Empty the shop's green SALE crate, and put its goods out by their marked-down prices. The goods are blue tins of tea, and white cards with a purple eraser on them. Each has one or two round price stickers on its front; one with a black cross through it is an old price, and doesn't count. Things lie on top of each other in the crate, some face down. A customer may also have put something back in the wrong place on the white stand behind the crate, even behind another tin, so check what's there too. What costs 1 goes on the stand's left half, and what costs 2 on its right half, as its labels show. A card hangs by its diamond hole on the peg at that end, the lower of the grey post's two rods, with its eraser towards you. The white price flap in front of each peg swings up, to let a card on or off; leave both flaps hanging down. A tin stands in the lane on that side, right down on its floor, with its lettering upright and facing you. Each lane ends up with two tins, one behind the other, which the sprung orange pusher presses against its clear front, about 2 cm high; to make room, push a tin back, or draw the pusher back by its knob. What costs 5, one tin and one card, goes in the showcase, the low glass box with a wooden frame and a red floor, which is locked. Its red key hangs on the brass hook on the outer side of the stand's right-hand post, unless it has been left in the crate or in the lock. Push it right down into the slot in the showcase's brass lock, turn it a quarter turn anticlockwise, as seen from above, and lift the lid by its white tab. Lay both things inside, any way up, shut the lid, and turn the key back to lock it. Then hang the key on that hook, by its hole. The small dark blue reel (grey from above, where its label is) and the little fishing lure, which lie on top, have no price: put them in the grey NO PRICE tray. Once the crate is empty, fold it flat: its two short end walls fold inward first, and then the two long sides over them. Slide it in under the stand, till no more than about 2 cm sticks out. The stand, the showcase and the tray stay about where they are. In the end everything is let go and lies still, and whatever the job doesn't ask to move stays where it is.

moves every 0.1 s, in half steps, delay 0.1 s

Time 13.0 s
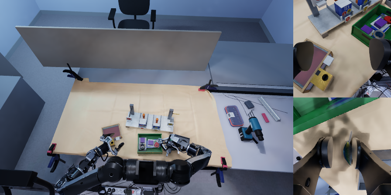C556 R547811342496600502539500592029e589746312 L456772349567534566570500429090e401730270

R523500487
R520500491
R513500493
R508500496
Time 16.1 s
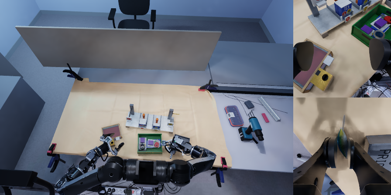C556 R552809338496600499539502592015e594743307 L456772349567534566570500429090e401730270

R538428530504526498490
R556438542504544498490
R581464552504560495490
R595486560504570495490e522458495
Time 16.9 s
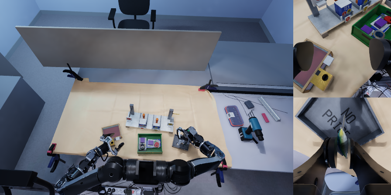C556 R575801351499600503586500551015e600734306 L456772349567534566570500429090e401730270

R500554503499506502490
R497542498
R494522501
R493508499
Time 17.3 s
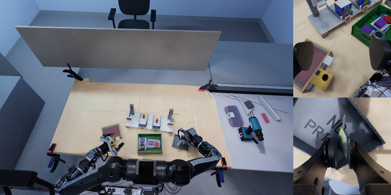C556 R577809352499600503589500546015e598737307 L456772349567534566570500429090e401730270

R496500502
hold
hold
R497500500500500500515
R497500500500500500515
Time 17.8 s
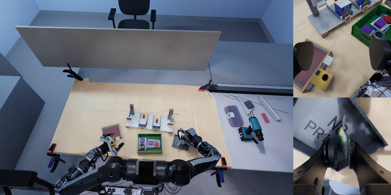C556 R577810352498600503589500546016e597738307 L456772349567534566570500429090e401730270

R499500502500500500511
hold
hold
hold
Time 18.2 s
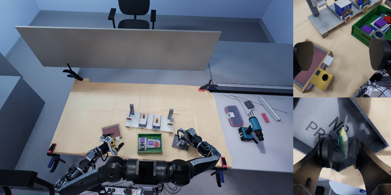C556 R577810352498600502589501546028e597738308 L456772349567534566570500429090e401730270

hold
R500486500
R500472500
R498448499
R502430501503498500500
R477440497508488503500
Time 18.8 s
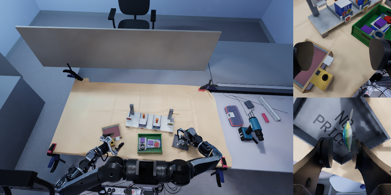C556 R575805350498600501588502548028e598736307 L456772349567534566570500429090e401730270

R455460489509480507500
R423476475509470515500
R402482465510462516500
R386484460512454520500
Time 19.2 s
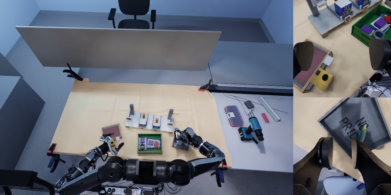C556 R564796349491599507579503562028e600734306 L456772349567534566570500429090e401730270

R372484459513450523500
R367484468513450523500
R368484476510450523500
R365482490511448524500
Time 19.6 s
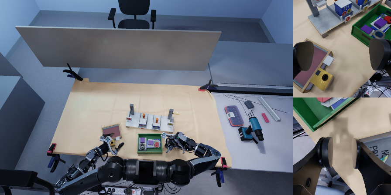C556 R541794343475596509554506584028e596739309 L456772349567534566570500429090e401730270

R360478499514446524500
R360474511516448525500
R365474515514450524500
R398482516512462517500
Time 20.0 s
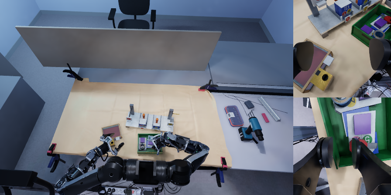C556 R514791342457590504518505598028e584746319 L456772349567534566570500429090e401730270

R422488512509472515500e444528525
R455506508504484508500e462530503
R473520504
R488518496
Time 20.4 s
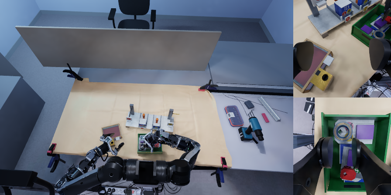C556 R501790345450586501501500600028e575750324 L456772349567534566570500429090e401730270

R495506496
hold
hold
hold
R495508496500500500518
